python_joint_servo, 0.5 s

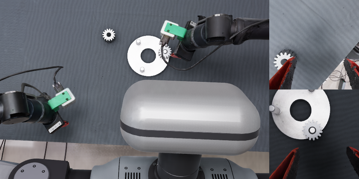R joints 23 150 -61 -28 -72 23, 388 -59 97, 13 32 -94, 93 -37 0, 61. L joints -3 98 -27 36 64 -21, 171 296 87, 2 -25 -97, -80 -58 13, 62. Camera 100 71 1082, 15 0 -99, 2 -100 0
right.servo_j([0.396, 2.627, -1.065, -0.484, -1.252, 0.402])
right.gripper.move(0.061)
left.servo_j([-0.057, 1.709, -0.467, 0.620, 1.109, -0.374])
left.gripper.move(0.062)

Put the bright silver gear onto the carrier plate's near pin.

right.servo_j([0.430, 2.542, -1.017, -0.430, -1.240, 0.365])
left.servo_j([-0.041, 1.643, -0.526, 0.611, 1.003, -0.163])
